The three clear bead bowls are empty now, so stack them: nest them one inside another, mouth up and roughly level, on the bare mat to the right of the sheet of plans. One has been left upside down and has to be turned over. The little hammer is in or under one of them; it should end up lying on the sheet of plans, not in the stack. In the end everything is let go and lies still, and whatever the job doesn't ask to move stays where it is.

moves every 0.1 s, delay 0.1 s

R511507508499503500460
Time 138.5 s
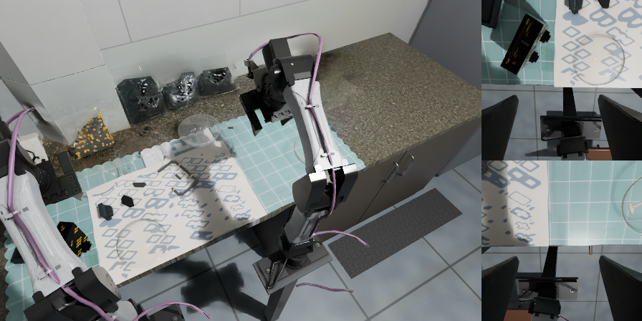C552 R517655400479588543589499546087 L393655338477588542587500549087

R522514515497507500460
R529518521497509500466
R529520523497509501488
R528521523497509502493
R527520522497509502500
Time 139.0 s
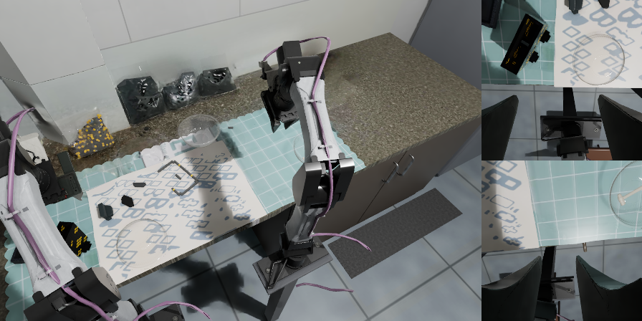C552 R528662406485590541594499535037 L393655338477588542587500549087

R527522522496510502500
R527523521496511502500
R527523521496512502500
R526524521496514502500
R527525521496516502500
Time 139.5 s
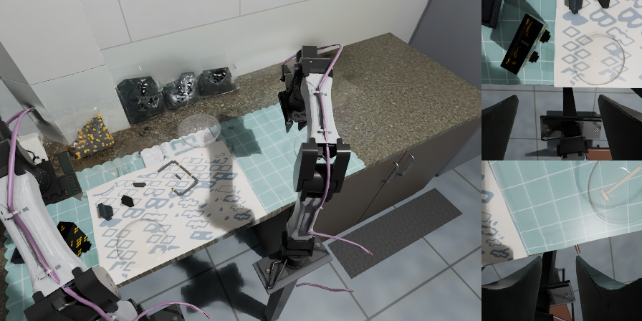C552 R540672414491593536598501521037 L393655338477588542587500549087

R524523518496516502500
R525525517496518502500
R526527517496520501500
R521522513496517501500
R521523512495518500500
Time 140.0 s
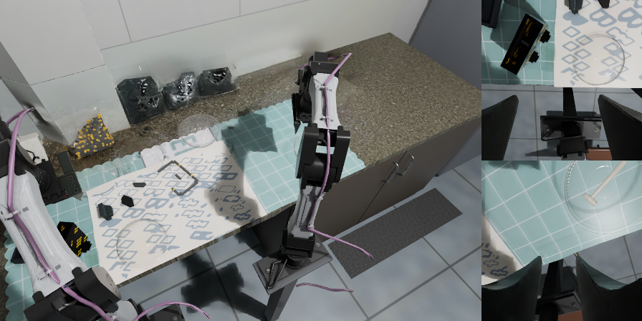C552 R549682421496595532600504501037 L393655338477588542587500549087

R522525514495521500500
R524527516495524500500
R524527516495526500500
R521523515496527499500
R520519516497527498500
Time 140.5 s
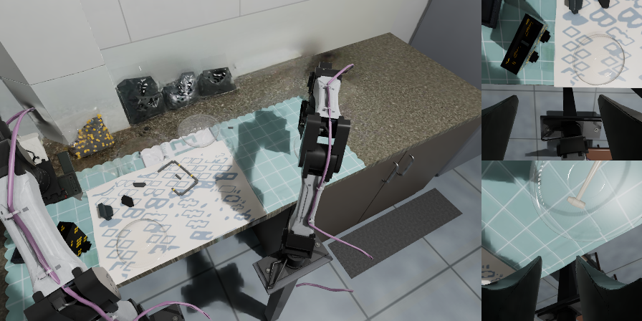C552 R556695424501598521597504477037 L393655338477588542587500549087

R519515517498527498500
R518513517499527497500
R514505514501521497500
R513504513502515497500
R512503514503511498500
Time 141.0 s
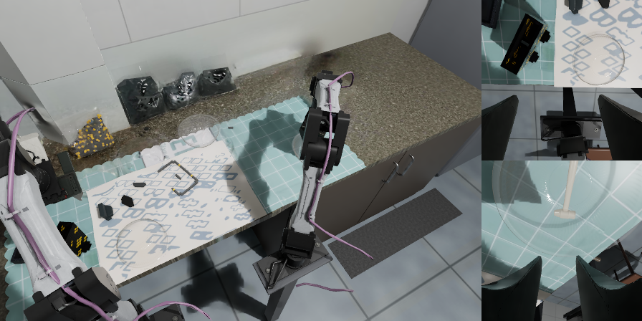C552 R560704426507599511588499452037 L393655338477588542587500549087

R513505514503508498500
R512505513503507498500
R511504512504506498500
R510503511504506498500
R510504509502505498500
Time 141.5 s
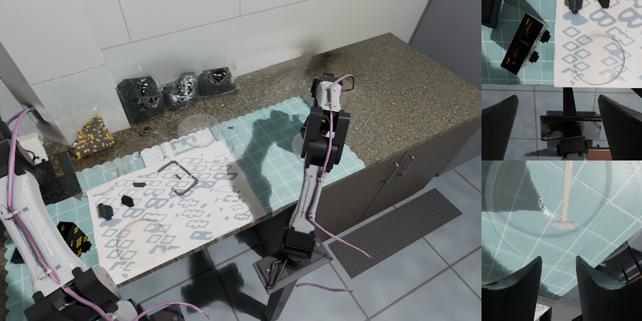C552 R562707428508599511584500446037 L393655338477588542587500549087

R509507506501505498500
R509507506501505498500
R508504506501504498500
R507503503500504498500
R507502503500503499500
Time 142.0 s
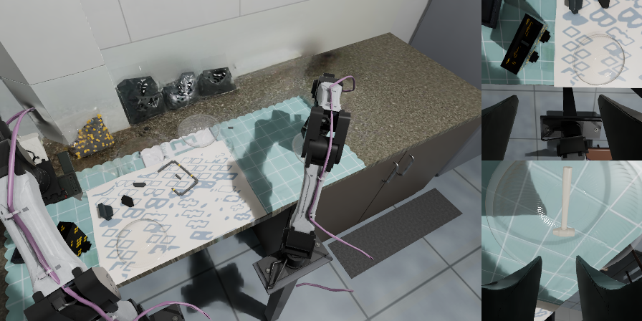C552 R563709429508599512583499444037 L393655338477588542587500549087

R506501504501503499500
R506500504501503499500
R505499504501503498500
R504498504
R503497504
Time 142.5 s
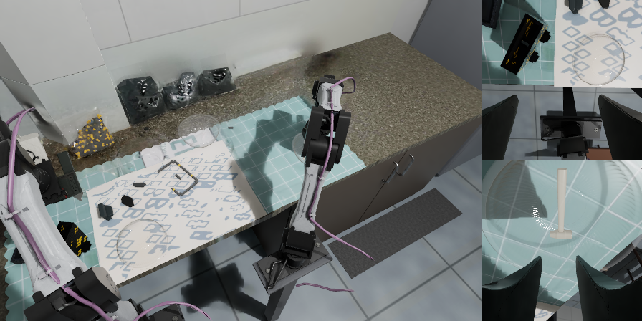C552 R564710429509599510582498442037 L393655338477588542587500549087

R502497505
R501497504
R501498502
hold
hold
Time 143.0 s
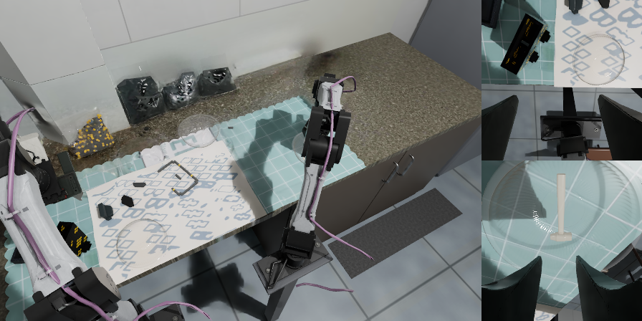C552 R565709430511599511581498441037 L393655338477588542587500549087

hold
R501514502
R503525503501501501500
R502533498
R499537488494501502500
R497530488494501502500
R496524489495500502500
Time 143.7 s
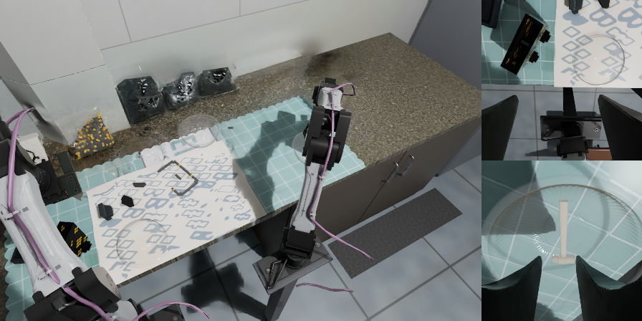C552 R567717434512598515580500440037 L393655338477588542587500549087

R497521491496500502500
R497521490495500502500
R497521489495500502500
R496520489495500502500
R497519489495500502500
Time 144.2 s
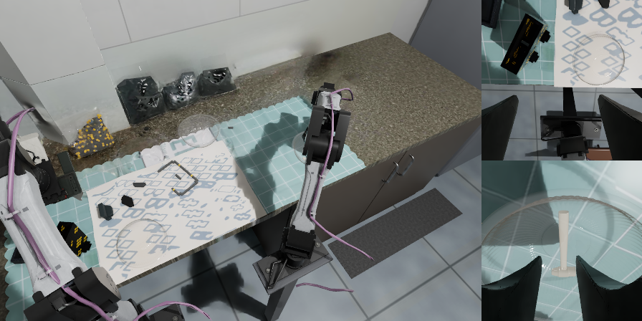C552 R567721434512598515580500440037 L393655338477588542587500549087

R497519489496500502500
R497518488496500502500
R496515487495500502500
R495512488495500502500
R495511489496500502500
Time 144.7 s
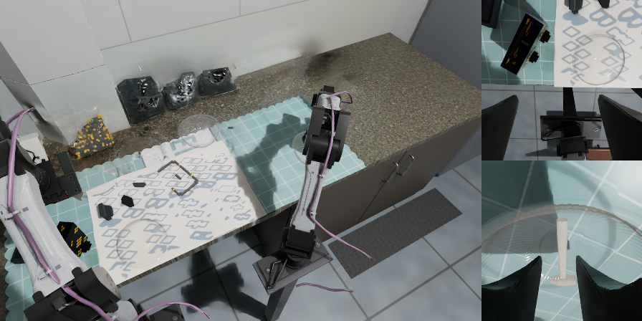C552 R568724434512598515580500440037 L393655338477588542587500549087

R495510489496500502500
R495510489496500502500
R496507491497500501500
R497504495
R498502497
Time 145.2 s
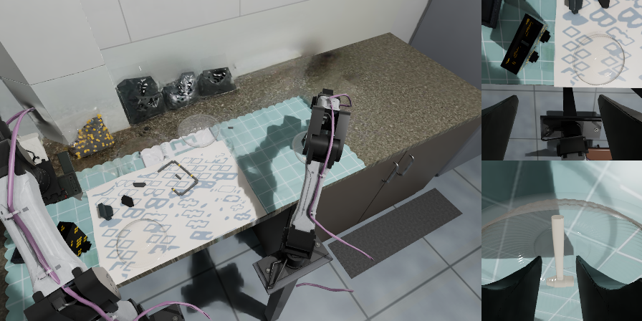C552 R567727432511599512580498440037 L393655338477588542587500549087

hold
hold
hold
R499499501
R499499501
R499499501500499500464
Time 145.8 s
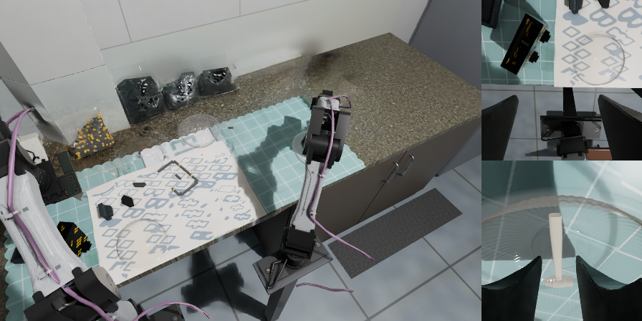C552 R567727431511599511580498440037 L393655338477588542587500549087

R500498501500499500464
R500498501500500500485
R500498502500500500494
R500498502500499500494
R500498502500500500494
R501494502
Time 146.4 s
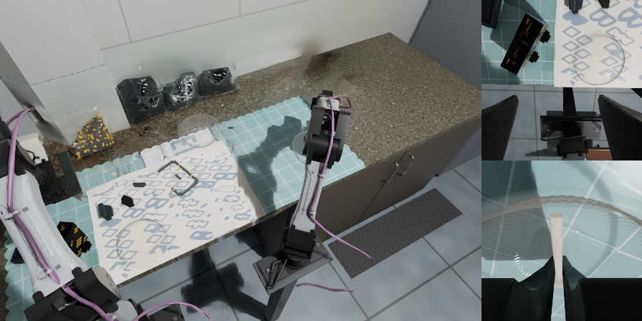C552 R567727431511599511580498440008 L393655338477588542587500549087

R501490502
R500469503
R499449504
R490436501505500499494
R481430498508500498494
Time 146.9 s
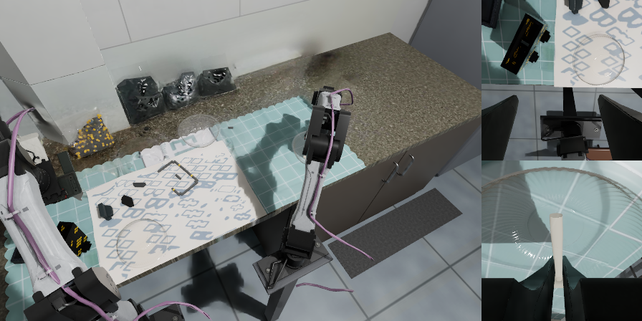C552 R566720428509599505580496440008 L393655338477588542587500549087

R483446498508500498494
R489462506509500498494
R497479507507500498494
R498487504504500499494
R498487503504500499494
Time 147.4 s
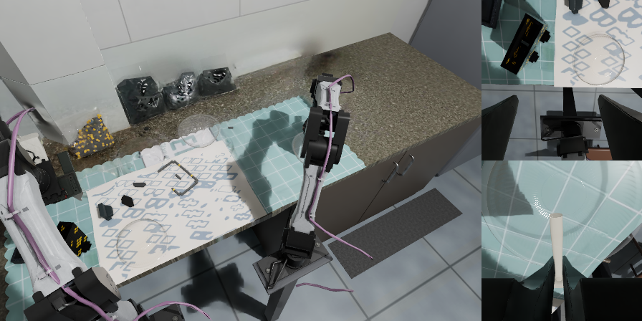C552 R562708427510599508580497440008 L393655338477588542587500549087

R498487503504500499494
R499487503504500499494
R499488503503500499494
R499492503
R499496501
R500500500
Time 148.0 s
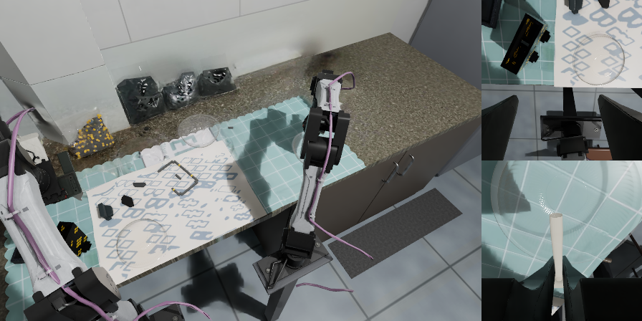C552 R561704428510599512580499440008 L393655338477588542587500549087

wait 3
R489499491500499500494
R476497483500498500494
R467497475499497500494
R464500473499497500494
R465505472498498500494
